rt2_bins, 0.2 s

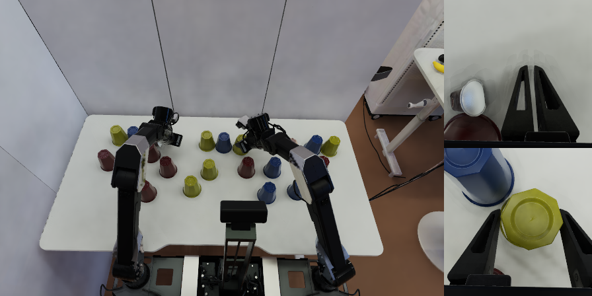R 483 -43 60, 52 42 -75, 63 -78 1, 55. L 500 243 33, 48 -14 -87, -29 -96 0, 8. Camera -149 50 962, 55 -1 -83, 1 -100 2

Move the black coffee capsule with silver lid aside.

0 127 128 127 128 130 128 8 127 129 134 127 128 128 129
